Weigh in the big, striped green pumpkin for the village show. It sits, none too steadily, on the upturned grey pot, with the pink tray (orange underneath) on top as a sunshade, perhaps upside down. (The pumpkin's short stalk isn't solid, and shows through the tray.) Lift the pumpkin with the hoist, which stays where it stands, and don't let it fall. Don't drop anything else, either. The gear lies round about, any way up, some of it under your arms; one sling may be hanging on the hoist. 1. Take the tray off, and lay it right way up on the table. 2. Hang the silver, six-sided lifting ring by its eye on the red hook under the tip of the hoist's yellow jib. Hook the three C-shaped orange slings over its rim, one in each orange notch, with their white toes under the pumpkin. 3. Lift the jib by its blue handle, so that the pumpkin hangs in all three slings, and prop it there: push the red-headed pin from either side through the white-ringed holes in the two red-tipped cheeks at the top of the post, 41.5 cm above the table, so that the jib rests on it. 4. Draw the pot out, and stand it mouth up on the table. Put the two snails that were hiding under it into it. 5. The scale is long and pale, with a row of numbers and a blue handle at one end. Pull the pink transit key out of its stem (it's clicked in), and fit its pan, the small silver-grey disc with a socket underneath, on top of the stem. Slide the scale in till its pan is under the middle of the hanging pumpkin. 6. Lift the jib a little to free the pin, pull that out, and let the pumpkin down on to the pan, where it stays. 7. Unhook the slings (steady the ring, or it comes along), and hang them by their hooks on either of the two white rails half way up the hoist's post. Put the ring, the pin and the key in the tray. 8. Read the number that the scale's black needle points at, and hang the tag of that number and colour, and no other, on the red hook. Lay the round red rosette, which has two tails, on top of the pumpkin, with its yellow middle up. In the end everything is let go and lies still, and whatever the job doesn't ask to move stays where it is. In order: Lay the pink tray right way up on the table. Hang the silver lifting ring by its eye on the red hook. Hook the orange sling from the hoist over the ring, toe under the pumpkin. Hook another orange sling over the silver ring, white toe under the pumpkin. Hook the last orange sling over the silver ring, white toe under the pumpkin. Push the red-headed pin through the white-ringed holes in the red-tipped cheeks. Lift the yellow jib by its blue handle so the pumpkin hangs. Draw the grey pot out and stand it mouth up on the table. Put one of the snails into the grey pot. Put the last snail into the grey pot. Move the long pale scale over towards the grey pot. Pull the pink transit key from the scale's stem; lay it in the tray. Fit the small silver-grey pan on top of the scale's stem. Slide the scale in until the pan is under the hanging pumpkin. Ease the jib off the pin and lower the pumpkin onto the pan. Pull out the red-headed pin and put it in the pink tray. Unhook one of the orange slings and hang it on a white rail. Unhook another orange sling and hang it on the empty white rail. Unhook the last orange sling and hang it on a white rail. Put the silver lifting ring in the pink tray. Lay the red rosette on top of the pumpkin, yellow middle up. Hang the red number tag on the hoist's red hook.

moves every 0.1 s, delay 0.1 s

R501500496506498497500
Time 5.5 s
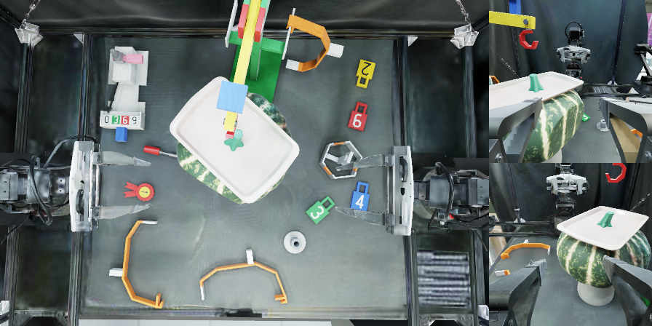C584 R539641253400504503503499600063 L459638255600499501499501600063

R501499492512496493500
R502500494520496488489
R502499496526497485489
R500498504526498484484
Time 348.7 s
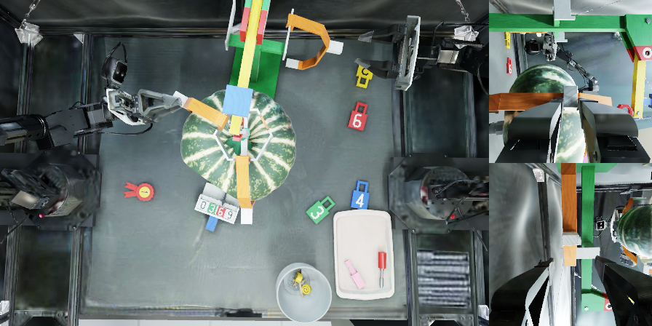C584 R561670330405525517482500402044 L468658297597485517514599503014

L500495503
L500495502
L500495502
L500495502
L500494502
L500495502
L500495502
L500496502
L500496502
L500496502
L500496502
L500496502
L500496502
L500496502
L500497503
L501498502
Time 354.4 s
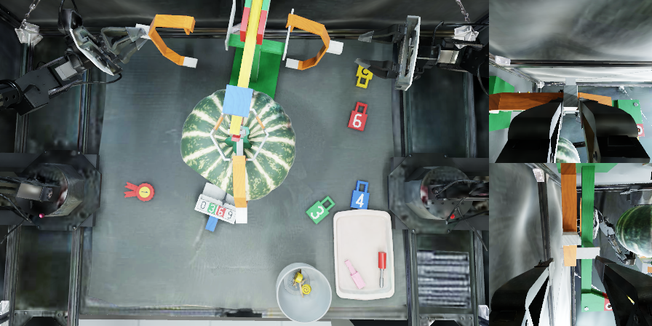C584 R561670330405525517482500402044 L448661338588496548504600500013

L532520534500500502490
L536512513501503501490
L535506500
L523504496
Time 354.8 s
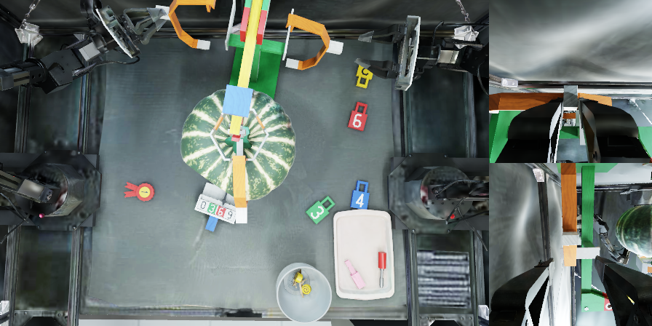C584 R561670330405525517482500402044 L456667350586499551502600499013

L512504496
L504504499
L502503500
L503503499
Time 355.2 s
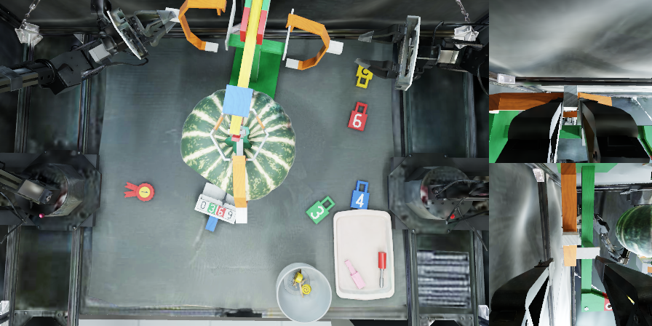C584 R561670330405525517482500402044 L461668349587499550502600499013

L503501499
L503502499
L503502499
L503502499
L503501498
L503502498
L503502498
L503502499
L503502498
L503501498
L503502498
L508501498502501501490
L512501497502502501490
L514502496
L514502495
L513502496
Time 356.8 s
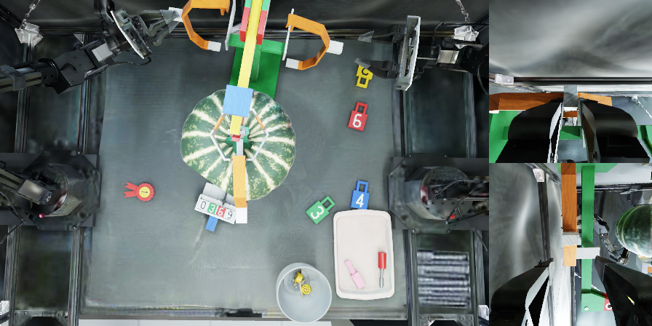C584 R561670330405525517482500402044 L463668349587498549502600501013

L513501496
L510502497
L506502497
L503506498
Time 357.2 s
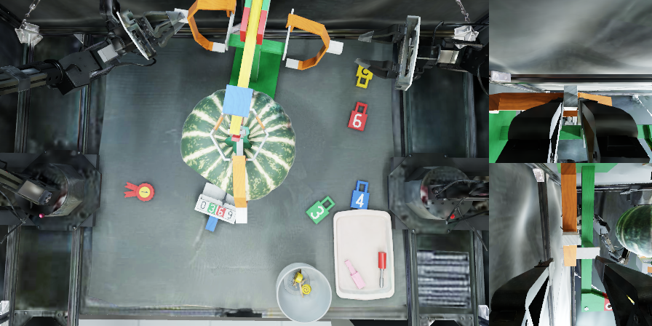C584 R561670330405525517482500402044 L466667348587498549502600501013

L502510498
L502511498
L502511498
L502509497
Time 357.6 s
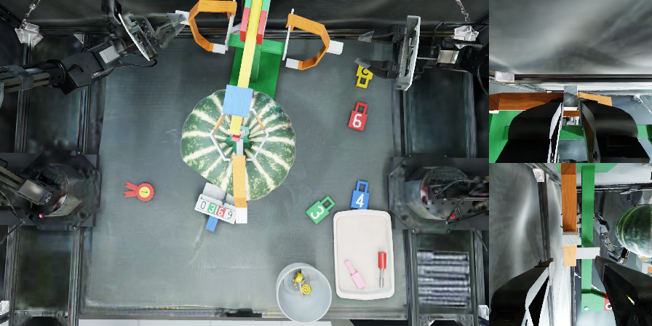C584 R561670330405525517482500402044 L466669348587498549501600501013

L501509497
L501510497
L501509498
L501506498
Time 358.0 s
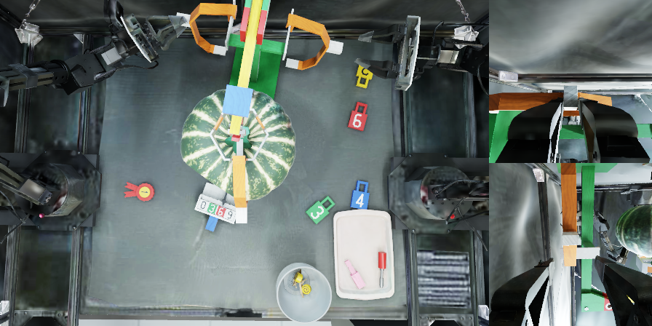C584 R561670330405525517482500402044 L466672348587498548502600501013

L501503499
L501502499
L501503498
L501503498
L501503498
L501503498
L501503498
L501503498
L501502498
L501503498
L501502499
L501503498
L501503498
L501503498
L501503498
L501503498
L501503498
L500502499
L501503498
L501502498
L501502498500500501524
L501502499500500501524
L501502498499500501518
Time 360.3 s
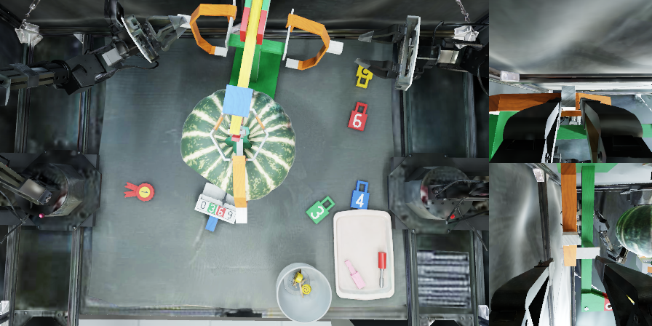C584 R561670330405525517482500402044 L466672348587498549501600501025

L501502498
L501501498
L501500498
hold
L489499493500500500500
L476498489500499499500
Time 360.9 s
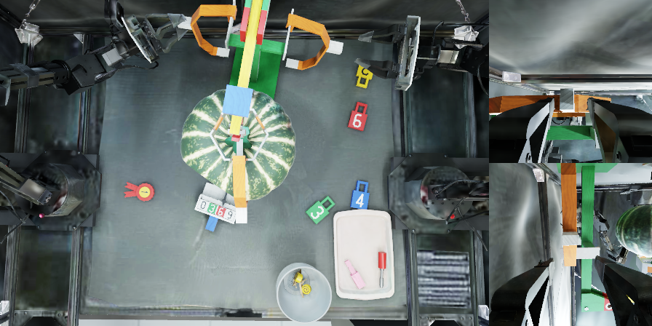C584 R561670330405525517482500402044 L466673348587499549501600501036

L473488480499502497500
L476479473499505495500
L496463462496514492500
L512451457494520490500
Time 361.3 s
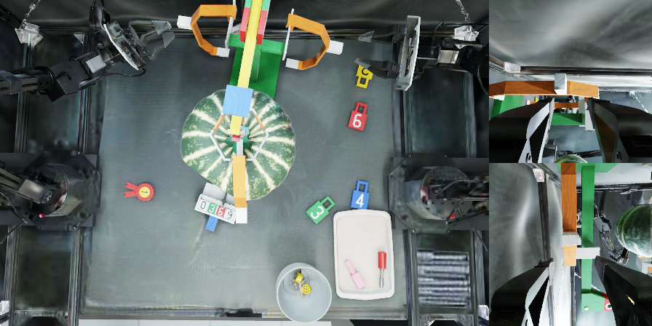C584 R561670330405525517482500402044 L459669341589496545505600498036

L521445448493525492500
L525445443492528494500
L525448436492530499500
L523452432493531503500
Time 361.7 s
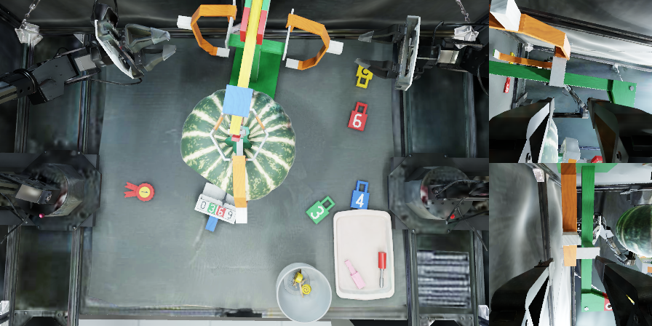C584 R561670330405525517482500402044 L464654327597491523513598484036

L520458428494531509500
L517463427495531514500
L513471424498530521505
L509476424501529526505
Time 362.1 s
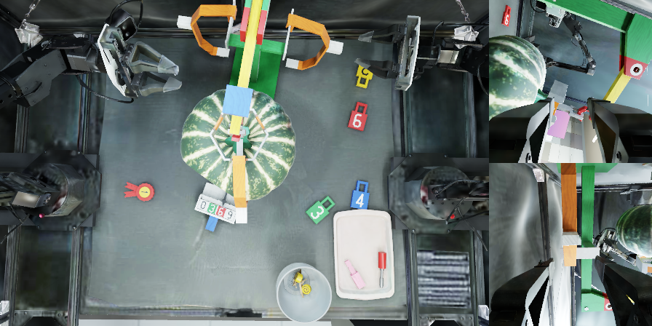C584 R561670330405525517482500402044 L471637299598503481491595469037

L505480431506524530505
L502482438511519533500
L501480449518513533500
L502478457522510531500
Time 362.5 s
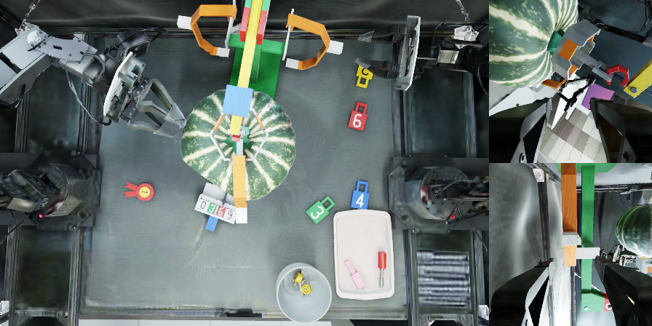C584 R561670330405525517482500402044 L472631275580541456447583481042

L506474467525505528505
L510472473527500526505
L519474476528495523500
L524477476528492520500
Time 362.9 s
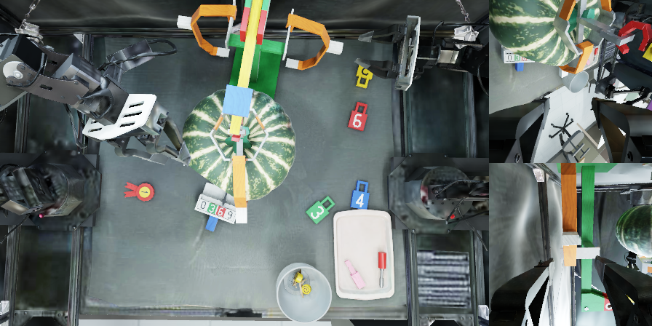C584 R561670330405525517482500402044 L474623263555578469419559506046

L532490471528488519500
L538502467529484519500
L540524461531483518500
L538539458532483517500
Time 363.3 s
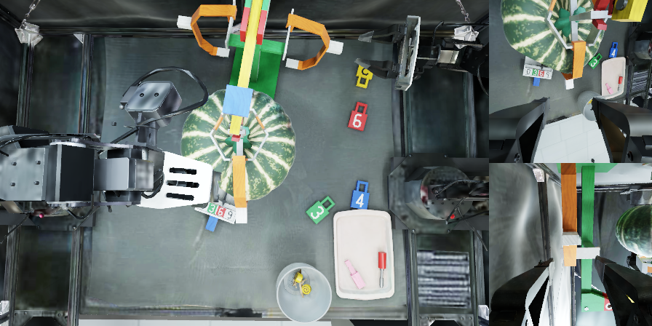C584 R561670330405525517482500402044 L484621251533594505406532509046

L533550460532485514500
L527555463532488512500
L520554470529492509500
L515552475527494506500
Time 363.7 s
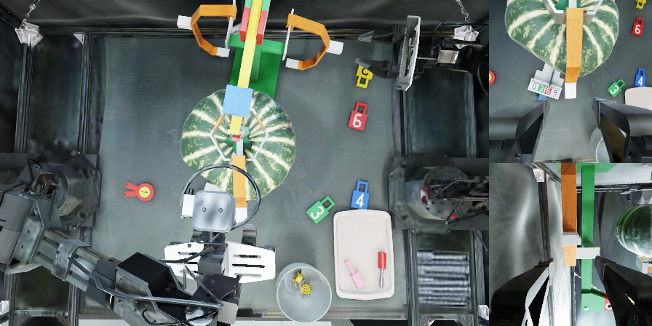C584 R561670330405525517482500402044 L495640236511589545401511502046

L510538492519496502500
L506526507511497499500
L503515510506498499500
L503510506503499499500
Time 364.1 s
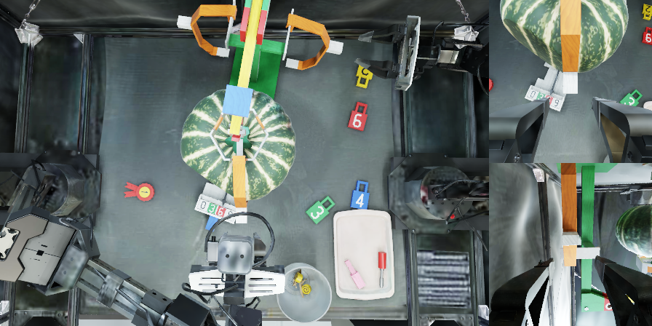C584 R561670330405525517482500402044 L497654232504579562400505500046

L502503503
L502501502
L502499503
L502498503
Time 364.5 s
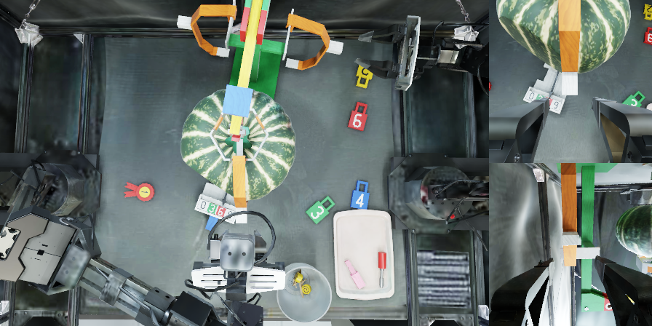C584 R561670330405525517482500402044 L497657233503578563400504501046

L502498503
L502498503
L502498503
L502498503
L502498502
L502497502
L502498503
L502498503
L502497503
L501500511501499497500
L501504520502498497500
L502508524501498496500
L502508525500498496500
L502506519500499496500
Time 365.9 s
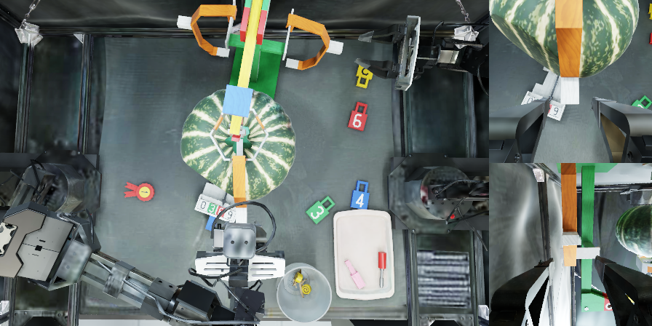C584 R561670330405525517482500402044 L498663238502577564400503500046

L502504514500499496500
L501497509500499496492
L501493506500499496492
L501490503500499496495
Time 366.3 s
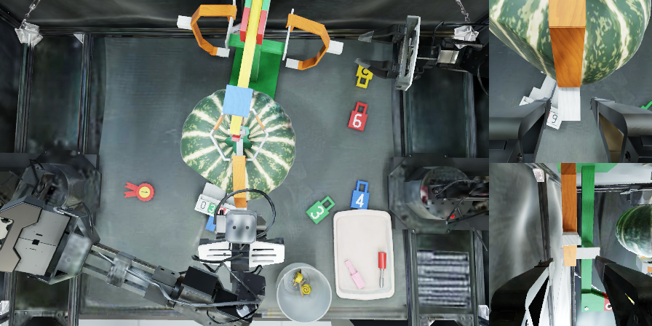C584 R561670330405525517482500402044 L498667242502577564400503500042

L501489503500499496500
L501489503500499496500
L500489503500499496500
L501492502500500497492
L501495500501500497492
L500494501501500497474
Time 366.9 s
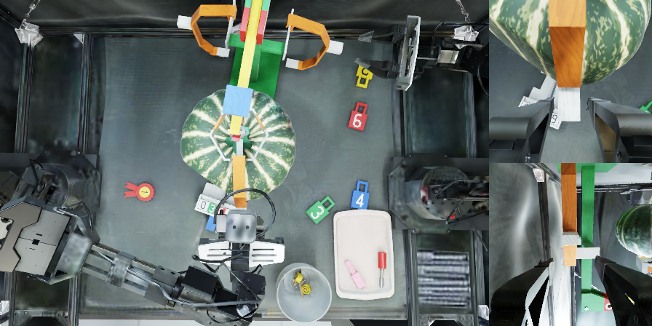C584 R561670330405525517482500402044 L498667242502577564400503500034

L501494500501500497478
L501493500501500497489
L501493500501500497490
L501493501501500497490
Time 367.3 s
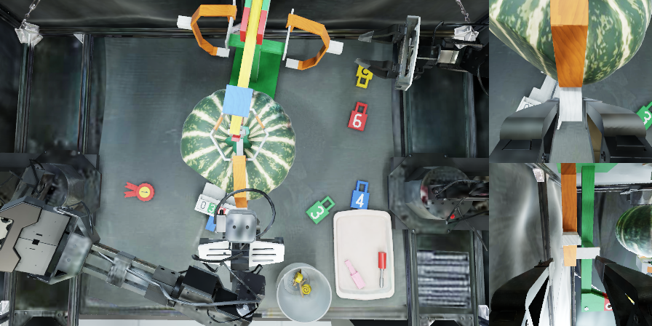C584 R561670330405525517482500402044 L498667242502577564400502500021

L501493500500500497490
L501486500500500496490
L502479500499500495490
L501477499499500495490
L501474499499500495490
L501473500500500495490
L501473499500500495490
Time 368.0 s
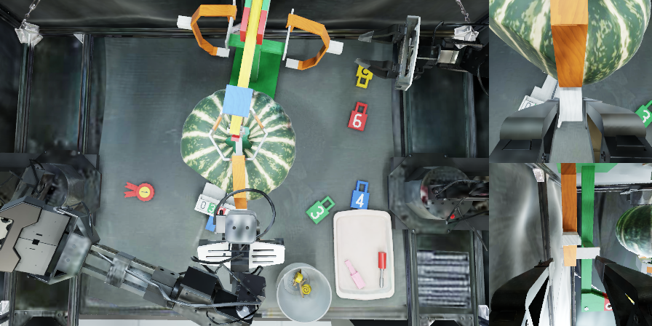C584 R561670330405525517482500402044 L497666241501577563400502499021

L501476499500500495490
L501480500500500495490
L502483501501501495490
L502484501501501495490
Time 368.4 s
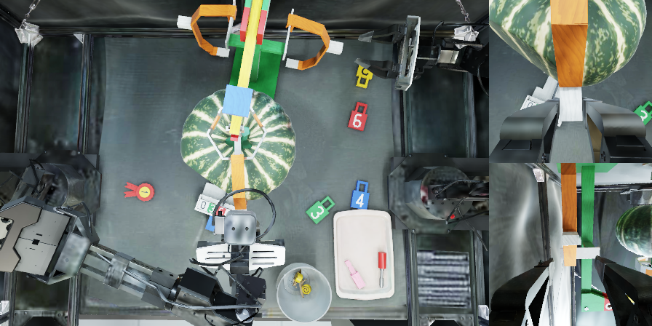C584 R561670330405525517482500402044 L497663241501578563400502499021

L501487501501501496490
L501490500501501497490
L501493500
L501493500
L501492500501500497490
L500491500
L500491500501500497490
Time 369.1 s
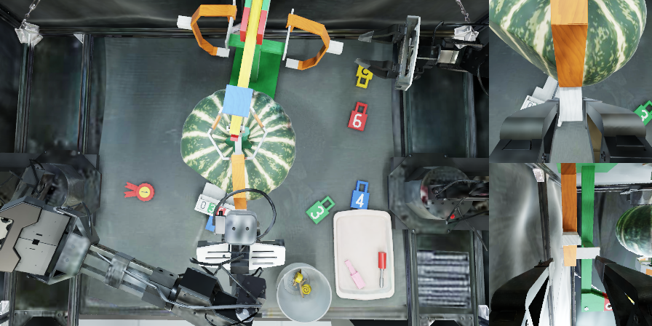C584 R561670330405525517482500402044 L497663241500578563400501499021

L501490500501500497490
L501491500501500497490
L501491500501501497490
L502491499501501496490
L502491500501500496490
L501490500501501497490
L501490500501501497490
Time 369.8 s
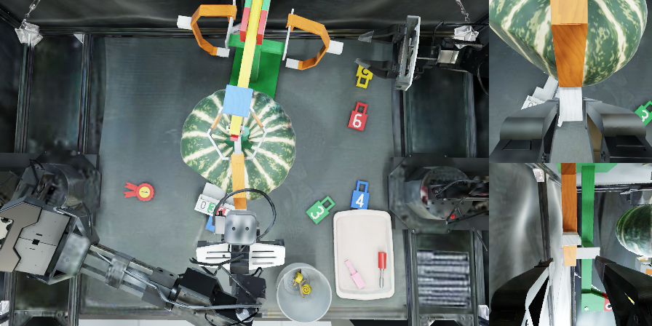C584 R561670330405525517482500402044 L497663241500578563400501499021

L501490500501500496490
L501490500501500497490
L501491500501501497490
L501491500501500497490
L502491500501500497490
L501491500501501496490
L502491500501501496490
L502491500501500497490
L501489500501500496490
L501490500501500497490
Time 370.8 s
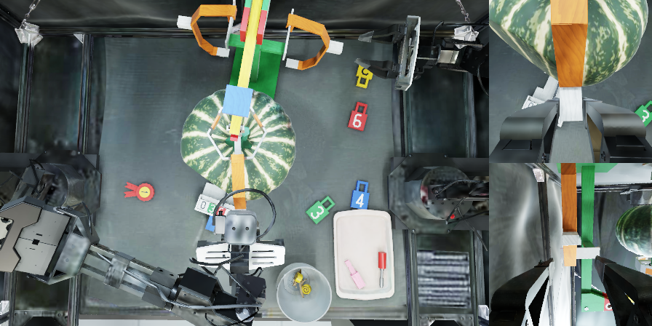C584 R561670330405525517482500402044 L497664241500578563400501499021

L502490499501501496490
L502490500501500496490
L503494501501501496490
L502498501502501497490
L502503501503501497490
L502504502504501497490
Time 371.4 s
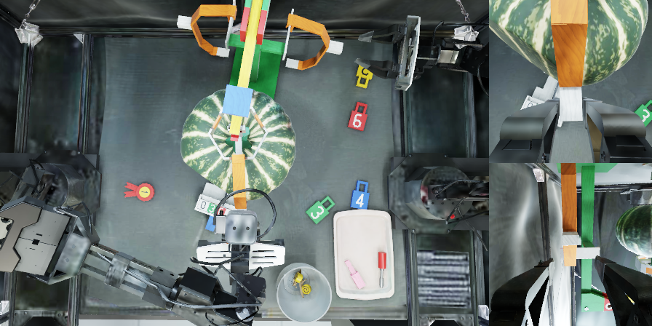C584 R561670330405525517482500402044 L497664241501578563400501500021

L502502501503501498490
L502503500503501498490
L502504501503501498490
L502506501503501498490
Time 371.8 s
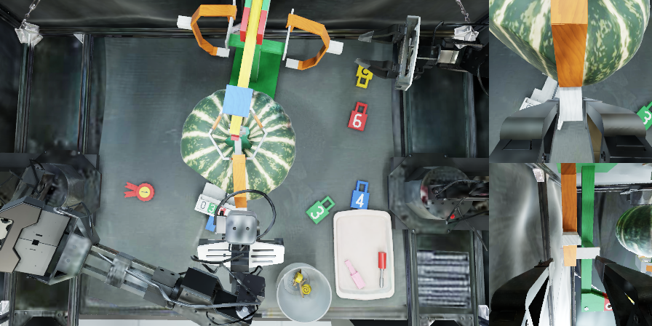C584 R561670330405525517482500402044 L497666242501576565400501500021

L502505500
L501500499
L500495498500501497490
L500494498
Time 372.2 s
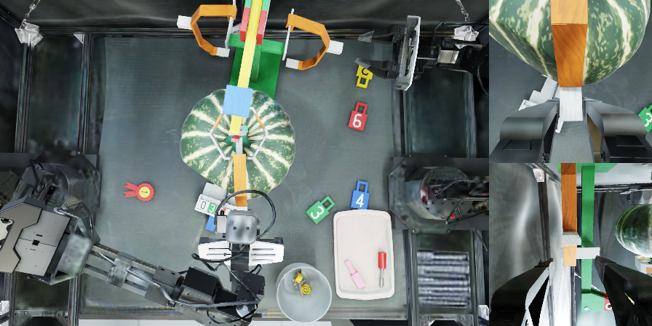C584 R561670330405525517482500402044 L498668243502575566400502501021

L500495498
L500495498
L500494497
L501494498
L501494498
L500493498
L500493498
L501494498
L501494498
L500494497
L500494497
L500494497
L501493498
R500487491497499499500 L501494498
R501475481494498499500 L501493498
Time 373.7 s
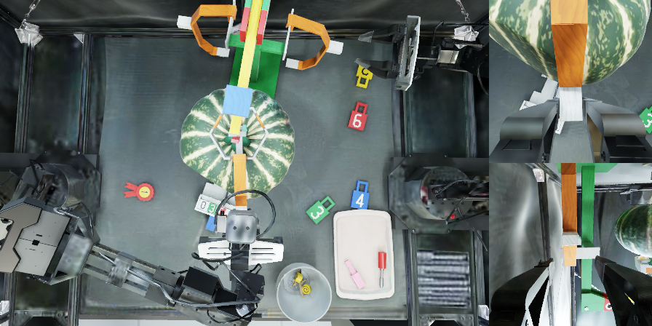C584 R561669329405525517482500402044 L497668243502575566400501501021

R490461468495495493500 L500494497
R480455460497492487500 L501493498
R463453455503489482494 L501494497
R453453458509488479494 L501494497
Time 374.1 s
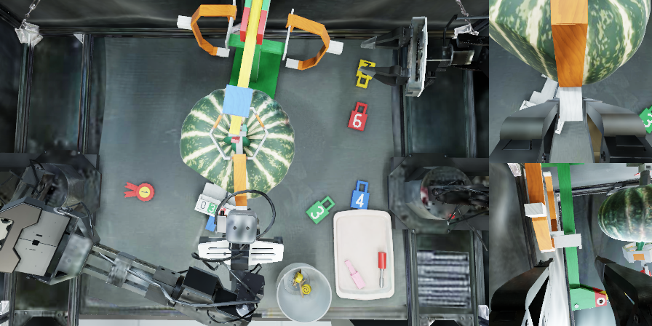C584 R559658320406533511486493401044 L497668243502575566400501501021

R446452460512490483494 L501494498
R445451463514492488500 L501493498
R446451461512495494500 L500494497
R446451459509496498500 L500494497
